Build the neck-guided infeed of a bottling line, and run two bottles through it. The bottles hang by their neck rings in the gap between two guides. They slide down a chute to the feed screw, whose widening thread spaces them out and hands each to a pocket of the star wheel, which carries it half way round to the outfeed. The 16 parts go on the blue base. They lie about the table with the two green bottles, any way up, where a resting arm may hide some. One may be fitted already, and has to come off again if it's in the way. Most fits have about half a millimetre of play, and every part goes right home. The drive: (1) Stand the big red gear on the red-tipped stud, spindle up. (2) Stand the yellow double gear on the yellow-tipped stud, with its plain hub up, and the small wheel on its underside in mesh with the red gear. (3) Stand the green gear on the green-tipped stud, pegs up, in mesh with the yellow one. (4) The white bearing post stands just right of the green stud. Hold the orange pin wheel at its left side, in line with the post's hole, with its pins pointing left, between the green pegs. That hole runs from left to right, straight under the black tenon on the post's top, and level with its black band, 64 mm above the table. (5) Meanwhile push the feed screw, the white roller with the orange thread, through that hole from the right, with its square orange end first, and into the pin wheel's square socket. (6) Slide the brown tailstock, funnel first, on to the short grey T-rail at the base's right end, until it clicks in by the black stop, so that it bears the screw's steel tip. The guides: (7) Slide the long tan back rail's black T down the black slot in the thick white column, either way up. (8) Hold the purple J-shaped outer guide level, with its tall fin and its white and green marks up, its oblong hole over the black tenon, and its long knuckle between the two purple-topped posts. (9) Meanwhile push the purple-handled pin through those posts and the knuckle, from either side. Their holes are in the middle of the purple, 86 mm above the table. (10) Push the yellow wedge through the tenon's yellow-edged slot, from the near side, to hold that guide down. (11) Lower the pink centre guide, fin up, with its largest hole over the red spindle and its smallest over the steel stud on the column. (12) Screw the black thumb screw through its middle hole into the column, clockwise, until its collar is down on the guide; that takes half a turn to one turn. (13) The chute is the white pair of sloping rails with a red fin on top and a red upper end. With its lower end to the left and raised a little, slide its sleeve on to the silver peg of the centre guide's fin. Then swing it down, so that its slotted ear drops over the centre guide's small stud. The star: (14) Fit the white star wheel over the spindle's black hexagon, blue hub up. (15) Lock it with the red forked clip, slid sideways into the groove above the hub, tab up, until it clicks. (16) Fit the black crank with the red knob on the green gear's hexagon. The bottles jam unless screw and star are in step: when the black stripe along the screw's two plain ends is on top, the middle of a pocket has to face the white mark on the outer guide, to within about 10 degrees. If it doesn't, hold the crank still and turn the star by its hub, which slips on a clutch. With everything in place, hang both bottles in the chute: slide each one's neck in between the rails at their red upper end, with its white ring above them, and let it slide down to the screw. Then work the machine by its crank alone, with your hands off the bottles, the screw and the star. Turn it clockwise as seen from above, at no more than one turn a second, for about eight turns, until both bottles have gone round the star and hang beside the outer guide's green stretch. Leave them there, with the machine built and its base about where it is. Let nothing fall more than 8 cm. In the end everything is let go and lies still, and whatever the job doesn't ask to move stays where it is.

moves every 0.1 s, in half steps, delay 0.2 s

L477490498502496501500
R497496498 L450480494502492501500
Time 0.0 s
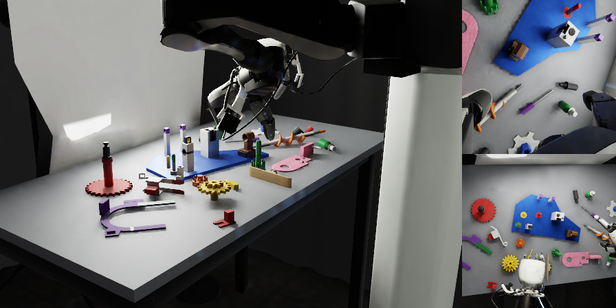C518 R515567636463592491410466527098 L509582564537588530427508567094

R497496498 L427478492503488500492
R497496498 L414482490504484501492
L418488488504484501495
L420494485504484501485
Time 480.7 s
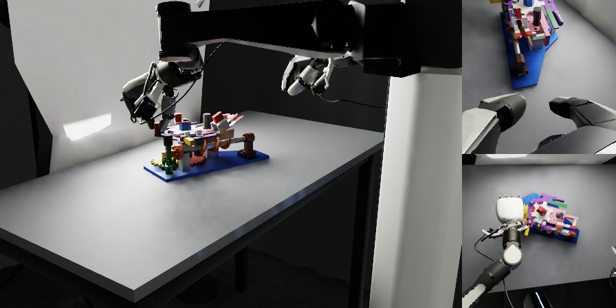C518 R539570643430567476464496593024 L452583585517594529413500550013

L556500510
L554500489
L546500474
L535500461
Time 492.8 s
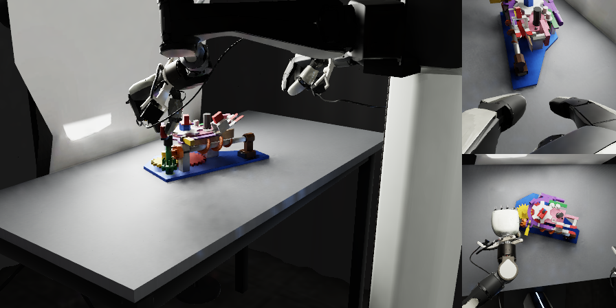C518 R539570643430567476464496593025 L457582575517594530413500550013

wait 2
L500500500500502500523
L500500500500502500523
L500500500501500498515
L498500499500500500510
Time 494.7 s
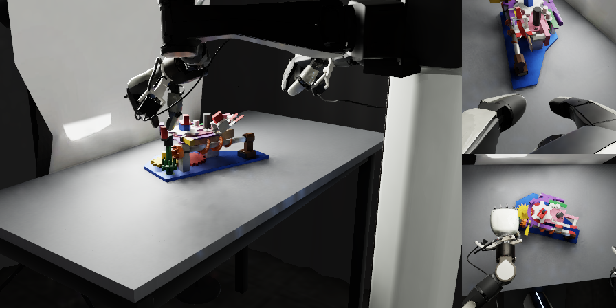C518 R539570643430567476464496593025 L456577573517594528414500551025

L471464450
L469480446
L466488444
L468494445
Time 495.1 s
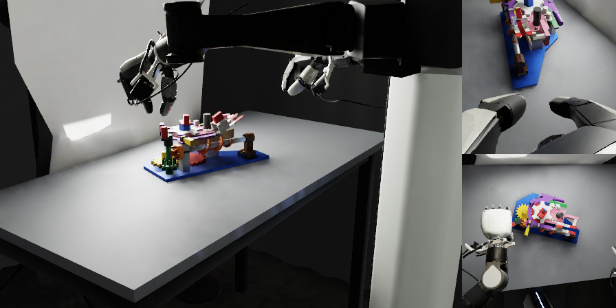C518 R539570643430567476464496593025 L451568565517594529414500551025

L474498457500498497500
L476498461
L480498466
L486496478
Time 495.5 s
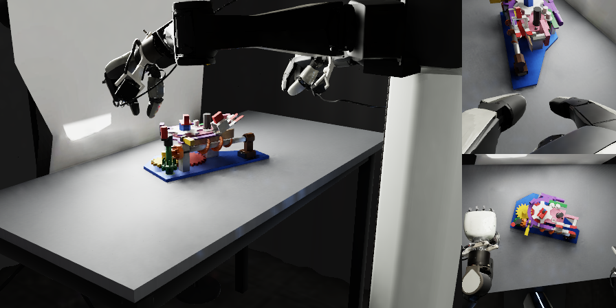C518 R539570643430567476464496593025 L446567557518594528414501550025

L486496478
L488498482
L490498486
L492498484
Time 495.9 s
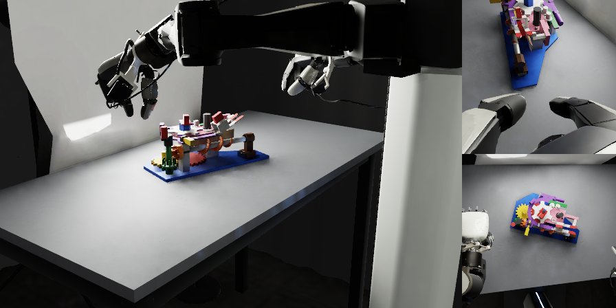C518 R539570643430567476464496593025 L444566553518594529414501551025

L493498485
L494498488
L494498491
L495498494
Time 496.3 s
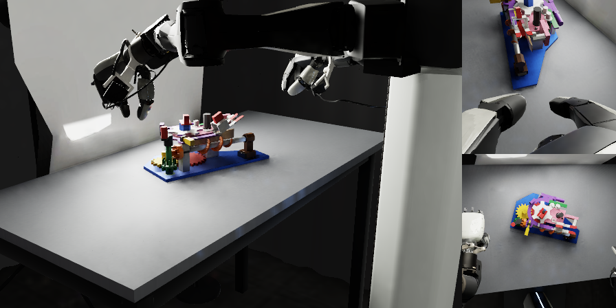C518 R539570643430567476464496593025 L443566551518594529414501550025

L495500494
L495500494
L496500495
L498500496
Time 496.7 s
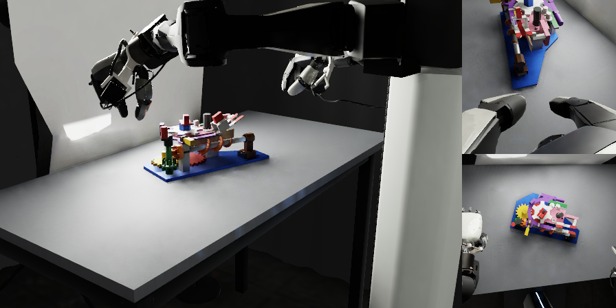C518 R539570643430567476464496593025 L442566550518594529414501550025

hold
hold
hold
hold
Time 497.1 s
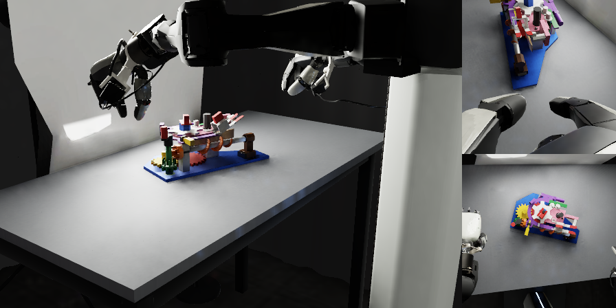C518 R539570643430567476464496593025 L441566549518594529414501550025

hold
hold
hold
hold
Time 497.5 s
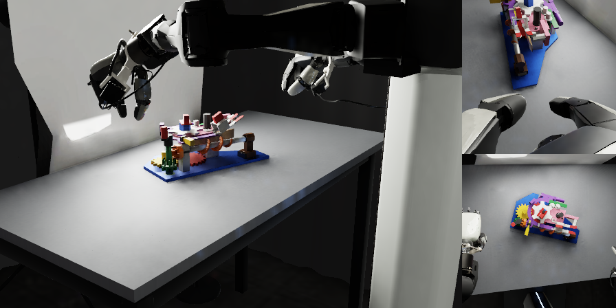C518 R539570643430567476464496593025 L441566549518594529414501550025

hold
hold
hold
hold
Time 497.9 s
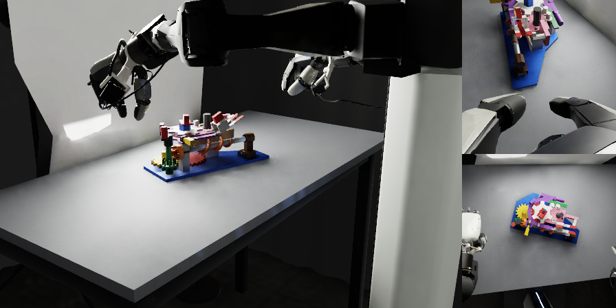C518 R539570643430567476464496593025 L441566549518594529414501550025

hold
hold
hold
hold
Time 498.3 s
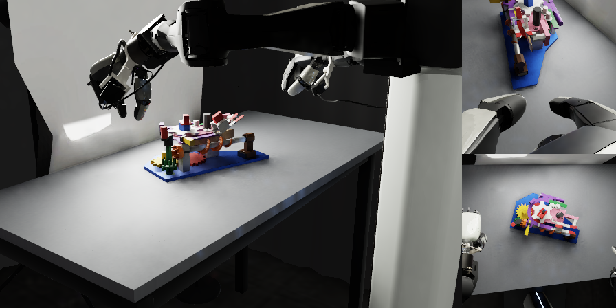C518 R539570643430567476464496593025 L441566549518594529414501550025

done
